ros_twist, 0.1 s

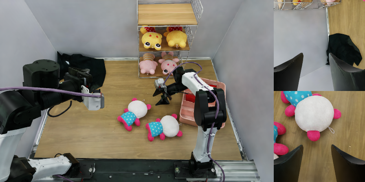R 353 -124 110, -16 87 -47, 97 21 7, 54. L 251 149 451, 68 -54 -50, -52 12 -84, 50. Camera -97 -38 907, 54 2 -84, 0 -100 -2

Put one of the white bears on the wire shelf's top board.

right_twist: {linear: {x: -0.004, y: 0.001, z: -0.008}, angular: {x: 0.00, y: 0.00, z: 0.00}}
right_gripper: {position: 0.054}
left_twist: {linear: {x: 0.000, y: 0.000, z: 0.000}, angular: {x: 0.00, y: 0.00, z: 0.00}}
left_gripper: {position: 0.050}
